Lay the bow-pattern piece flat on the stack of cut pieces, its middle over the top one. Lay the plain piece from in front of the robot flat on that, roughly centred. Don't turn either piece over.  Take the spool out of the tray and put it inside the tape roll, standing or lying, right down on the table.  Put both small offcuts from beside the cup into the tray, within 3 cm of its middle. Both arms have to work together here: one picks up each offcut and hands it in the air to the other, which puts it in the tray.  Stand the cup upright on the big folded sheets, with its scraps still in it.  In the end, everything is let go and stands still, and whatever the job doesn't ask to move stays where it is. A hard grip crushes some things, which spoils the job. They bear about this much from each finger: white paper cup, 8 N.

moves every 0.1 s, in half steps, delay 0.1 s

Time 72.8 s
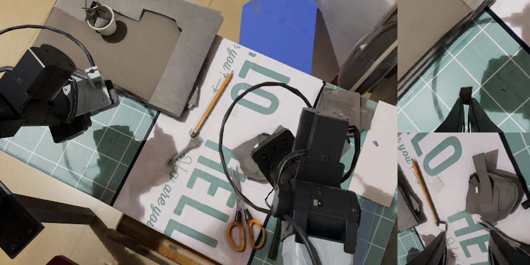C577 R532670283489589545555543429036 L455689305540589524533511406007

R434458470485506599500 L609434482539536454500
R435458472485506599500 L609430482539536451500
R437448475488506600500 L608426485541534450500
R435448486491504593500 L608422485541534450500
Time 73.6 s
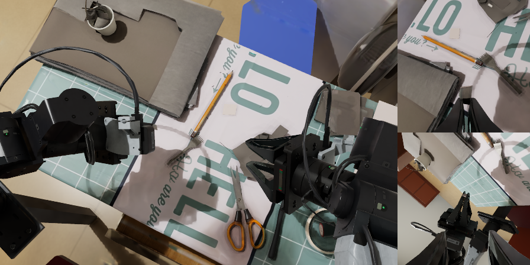C577 R521659280432559545503563422036 L482682295574562524503534406007

R435512525501496516500 L610408473541532443500
R456500518504496509500 L608402475542532440500
R474502508503498508500 L606398471540532439500
R484500501500498507500 L592400471536530442500
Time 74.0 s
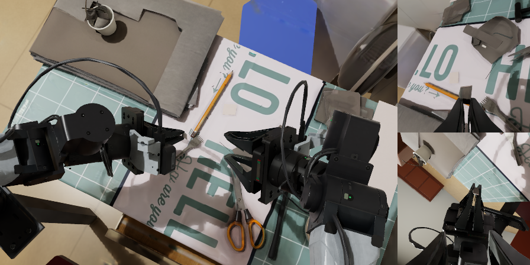C577 R514661284429555544499563422036 L496680291587545520495548413007

R485500496500498507500 L579400473531526445500
R485498496500496507500 L557402481523518455500
R486498493499496506500 L541406486516512463500
R487496495499496506500 L529414490511508470500
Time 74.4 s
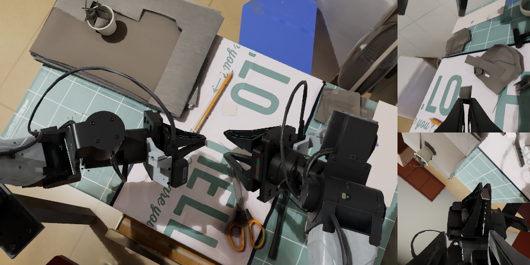C577 R513661284429554545498563422036 L504677288594532515493558419007

R489496495 L524426493508506476500
R489498495 L522436493507506478500
R494500495 L519438492505506479500
R497502495 L515446494505506482500
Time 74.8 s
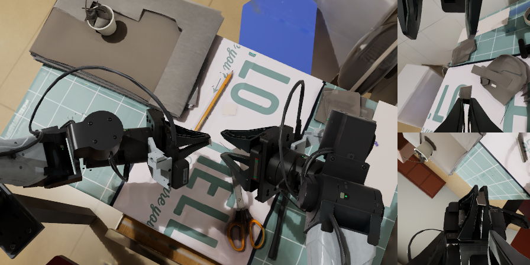C577 R512661284427552544498563422036 L506673288596526514495561421007

L508464494502504489500
L503478498501502494500
L500488500
L500496500
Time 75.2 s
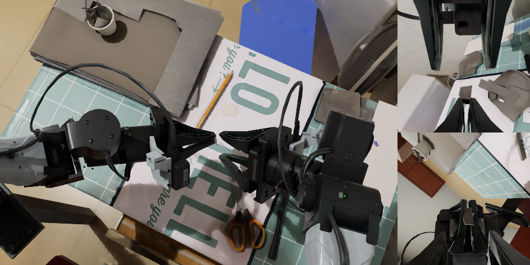C577 R512661284427552544498562422036 L508667287597520512497562422007

hold
hold
hold
hold
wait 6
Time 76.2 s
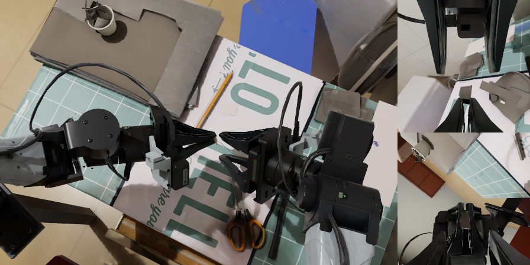C577 R512661284427553543498562421036 L508667287597519512497562422007

hold
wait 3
R497506507
R493516512
R487520516
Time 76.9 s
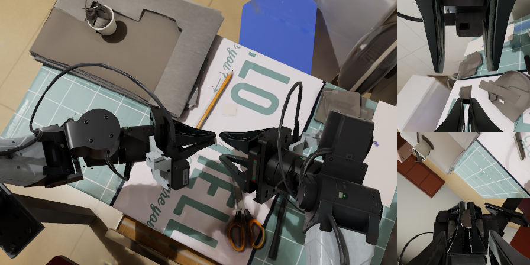C577 R512661284427553543498562422036 L508667287597520512497562422007

R484522518
R487518516
R496516515
R501516512499504498495
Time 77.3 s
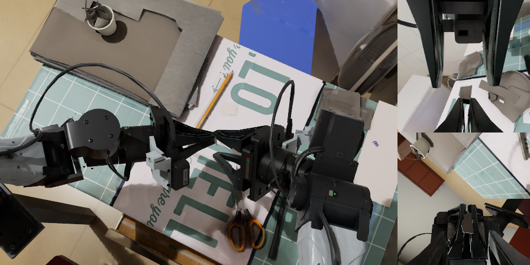C577 R509662285426552543499563422036 L508667287597520512497562422007

R502516511497504499495
R501516509497504499495
R501512509497502499495
R500510507497502499495
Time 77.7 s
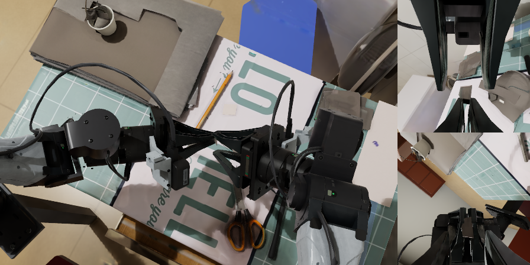C577 R509663285427552544498563422030 L508667287597520512497562422007

R499510506497500499495
R499510506498500501495
R501510504500500500495
R502506503500500500495
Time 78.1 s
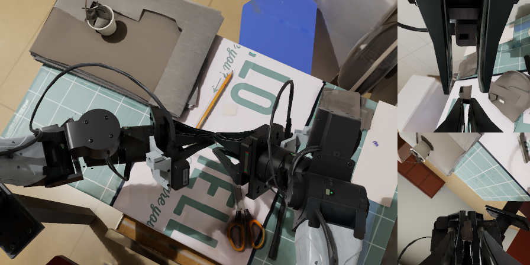C577 R509664286427553544498562422022 L508667287597520512497562422007

R502502503500500500495
R501500502500500500495
R501500502500500500495
R501496502502500499495
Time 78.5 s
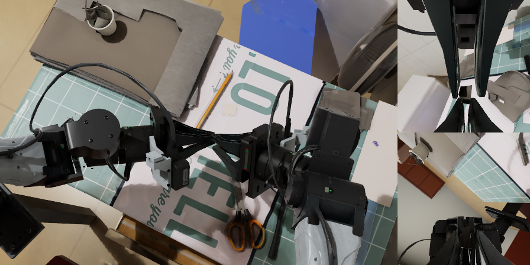C577 R509665286427553543498562422015 L508667287597520512497562422007

R500494500502500499495
R500494500502500499495
R500496500500500500495
R500496500500500500495
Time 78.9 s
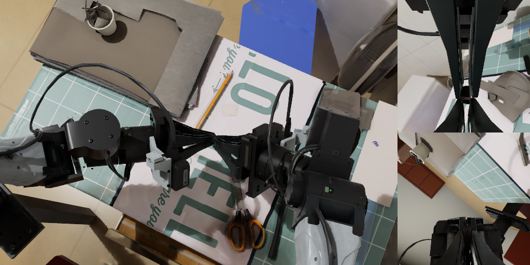C577 R509665286427553544498562422009 L508667287597520512497562422007

R500496500500500500495
R499496498500500500495
R499498498500500500509
hold
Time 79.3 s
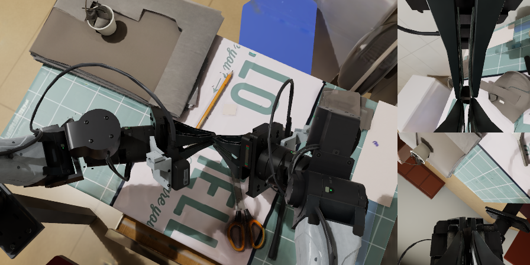C577 R509664286427553544498562422008 L508667287597520512497562422007

hold
hold
L498500501500500500520
L498500501500500500520
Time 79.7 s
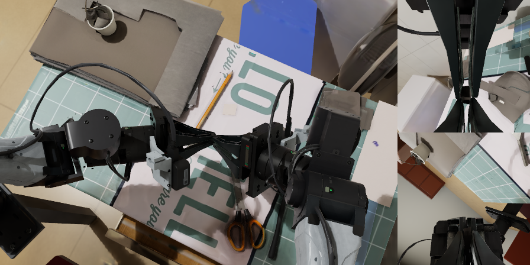C577 R509664286427553544498562422009 L508667287597520512497562422011

L499500498500500500512
hold
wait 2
L462494497
L424488491
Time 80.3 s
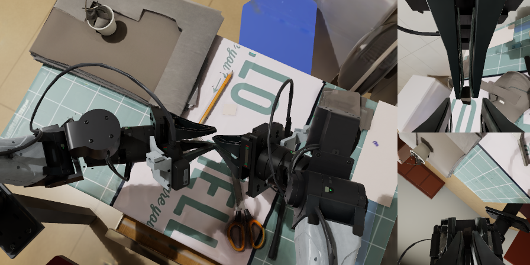C577 R509664286427553544498562422009 L508667287597520512497562422026

R519490489 L387484483500500500523
R538480477 L371488481499502503523
R546488476503496476500 L387504483498504508513
R553498481507494454500 L406522482496504515500
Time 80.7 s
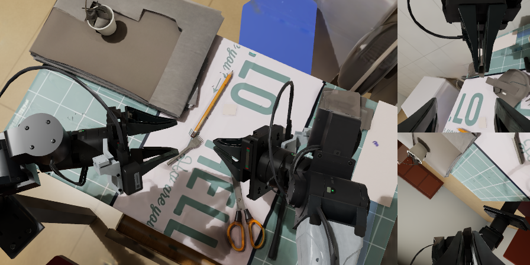C577 R511664285428554542499561421009 L490658286598511515504564423048

R547520487509490431500 L448544484495506521500
R545538488509488417500 L477562487492506524500
R545544491507488408500 L494562492494506523500
R544544494509486402500 L497556495495504521500
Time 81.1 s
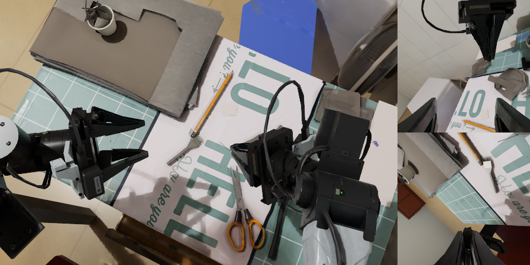C577 R517669283445572542519560422009 L481655284598511514504564423049

R552548494507488401500 L495542496497504514500
R562552499506488399500 L496534498498502511500
R568550504507490396500 L498528497498502508500
R571544508507490396500 L501516497
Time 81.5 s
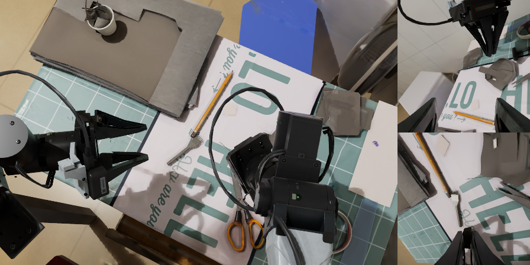C577 R520678281478590538550544425009 L481660284598517513499562422049

R569538509507490396500 L501506497
R568530514508490395500
R563532515509492414500
R560536517510496433500
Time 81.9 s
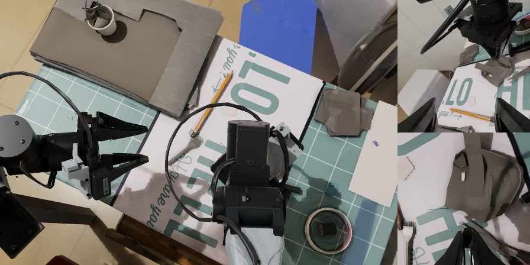C577 R524689280517592537571515431009 L481662284597519512498562422049

R551540518511500456500
R541548518510502472500
R529540514508502483500
R524532510504502488500
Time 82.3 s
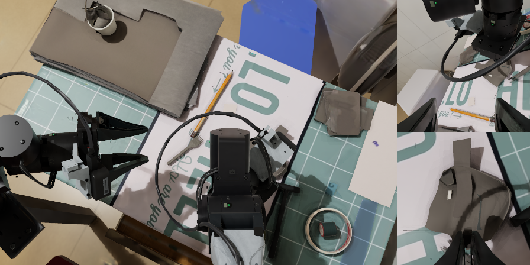C577 R528694281533585541574503433009 L481662284597519512498562422049

R519520506502502492500
R518516505502502492500
R516518502500502493500
R516518499498502494500
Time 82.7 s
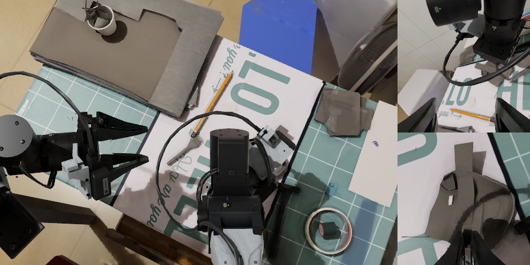C577 R529695282535583543574503433009 L481662284597519512498562422049

R514520495497502495500
R511516495
R509508496
R506500498
